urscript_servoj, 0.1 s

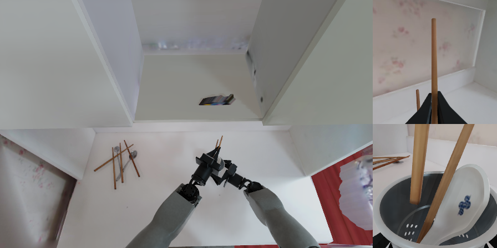R joints 0 -16 24 55 -15 36 41, 478 -74 54, 57 82 -9, 82 -57 -1, 76. L joints -7 15 -37 -89 11 -20 -2, 485 -69 244, 82 -57 7, -57 -82 5, 6. Torso joints -76. Base. Camera 163 60 943, 54 0 -84, 0 -100 0
servoj([0.0052, -0.2778, 0.4139, 0.9638, -0.2635, 0.6288, 0.7085]) # right
rq_move(38) # right
servoj([-0.1243, 0.2644, -0.6507, -1.5555, 0.1859, -0.3476, -0.0272]) # left
rq_move(238) # left
set_torso([-0.076])
set_base([0.000, 0.000, 0.0000])

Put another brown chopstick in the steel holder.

rq_move(77) # right
servoj([-0.1196, 0.2528, -0.6565, -1.4779, 0.1842, -0.4090, -0.0181]) # left
rq_move(253) # left
set_base([0.000, 0.000, 0.0003])
